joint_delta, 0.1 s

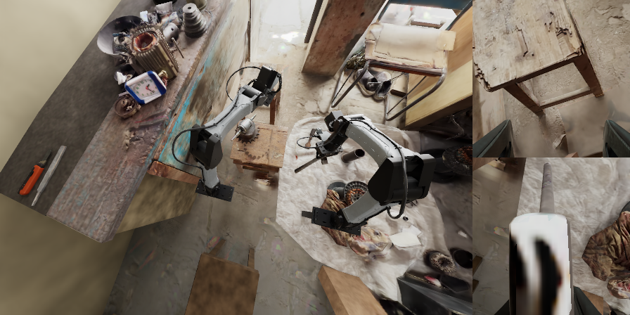R joints 18 112 82 -72 -6 -5, 291 -196 58, -22 3 -97, 37 -92 -11, 29. L joints -23 109 99 -34 -15 6, 501 141 214, 73 -4 -68, -29 -93 -25, 55. Camera -15 85 804, 26 18 -95, 24 -96 -12

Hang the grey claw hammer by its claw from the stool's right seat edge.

R542528528500550366471 L500500500500500500501
